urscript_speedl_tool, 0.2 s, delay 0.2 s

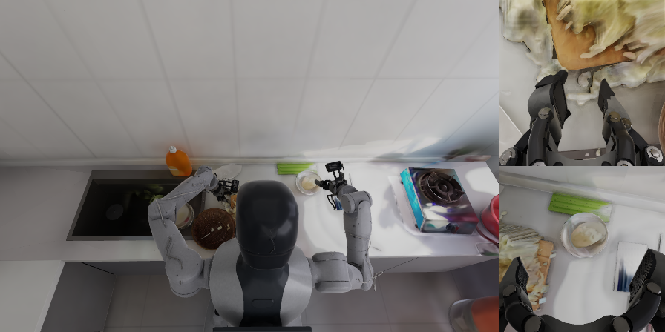R 382 1087 610, -21 59 78, 97 2 25, 121. L -128 1341 622, 41 91 -4, -9 0 -100, 33. Camera 1379, 0 85 53, 100 0 0

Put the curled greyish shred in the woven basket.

speedl(in_tool([0.000, 0.000, 0.000, 0.00, 0.00, 0.00]), a=5) # right
rq_move(0) # right
speedl(in_tool([-0.016, 0.000, 0.038, 0.00, 0.00, -0.01]), a=5) # left
rq_move(183) # left
